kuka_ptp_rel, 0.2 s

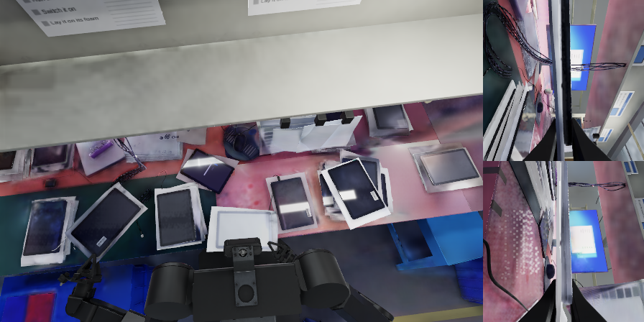R joints 35 36 34 -96 83 -44 -5, 124 -118 94, 68 73 3, 0 -3 100, 12. L joints -28 -21 70 79 123 -1 -80, 129 589 200, 98 -22 -1, 1 1 100, 12. Camera 65 -3 1262, 37 -2 -93, -8 -100 -1

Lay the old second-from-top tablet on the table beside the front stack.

R: PTP_REL {A1 -1.61, A2 -2.43, A3 0.54, A4 6.32, A5 -0.08, A6 -3.43, A7 -1.34}
R: GRIP(0.0)
L: GRIP(0.0)
